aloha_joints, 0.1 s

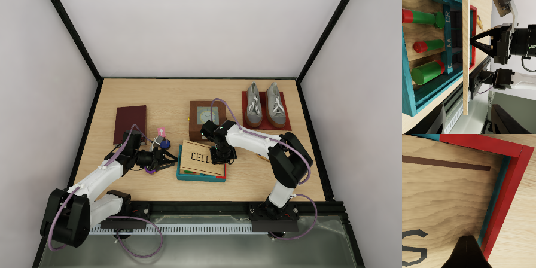R joints 45 99 66 -60 0 37, 201 -102 66, -3 -4 -100, 14 -99 4, 0. L joints -14 61 23 -13 61 -42, 172 106 140, 6 -92 -39, 0 -39 92, 42. Camera -179 -1 961, 50 -1 -86, 0 -100 1
[-0.253, 1.066, 0.406, -0.235, 1.067, -0.726, 0.46, 0.791, 1.732, 1.147, -1.048, -0.007, 0.650, 0.00]

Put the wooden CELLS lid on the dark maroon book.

[-0.253, 1.066, 0.406, -0.235, 1.067, -0.726, 0.46, 0.790, 1.746, 1.147, -1.021, -0.006, 0.643, 0.00]
